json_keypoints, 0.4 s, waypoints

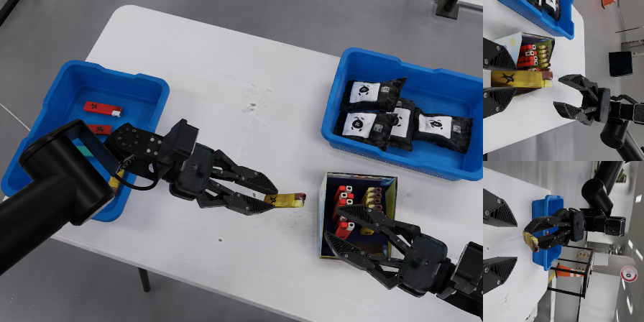R 393 12 169, 23 96 -15, 97 -21 12, 42. L 409 132 149, 11 -91 -39, -99 -9 -7, 23. Camera 126 82 874, 42 14 -90, 31 -95 0
{"right": {"points": [365.9, -103.8, 186.4, 363.4, 18.2, 165.0, 423.4, 5.1, 172.6]}, "left": {"points": [395.7, 241.5, 195.5, 387.7, 130.0, 147.0, 430.0, 133.7, 150.2]}}

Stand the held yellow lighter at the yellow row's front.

{"right": {"points": [392.4, -81.6, 187.1, 373.0, 39.8, 171.2, 434.1, 35.1, 183.8]}, "left": {"points": [415.8, 217.6, 187.3, 397.2, 102.5, 154.8, 428.2, 100.1, 161.2]}}
